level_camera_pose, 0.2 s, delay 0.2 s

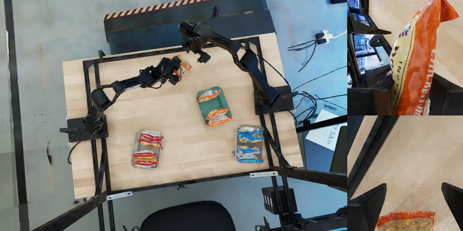R 107 1388 531, -9 98 -16, 71 -5 -70, 70. L 21 1362 466, 59 65 48, -50 76 -42, 29. Camera 1448, 0 99 15, 100 0 0
R527847383491598484571495430070 L505840367559565548450576458029

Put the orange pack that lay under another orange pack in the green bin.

R528843383489598486572498430071 L504834366559565548450576458000
